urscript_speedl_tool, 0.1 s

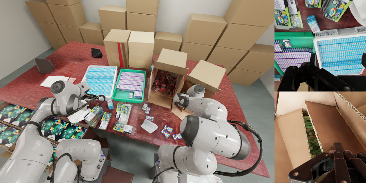R 493 822 613, 20 87 45, -70 -19 69, 0. L -363 684 499, 2 88 47, -99 -3 11, 88. Camera 1078, 2 77 64, 100 -2 0

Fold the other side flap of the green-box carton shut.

speedl(in_tool([-0.046, -0.009, 0.000, 0.00, -0.02, 0.12]), a=5) # right
rq_move(255) # right
speedl(in_tool([0.000, 0.000, 0.000, 0.00, 0.00, 0.00]), a=5) # left
rq_move(1) # left
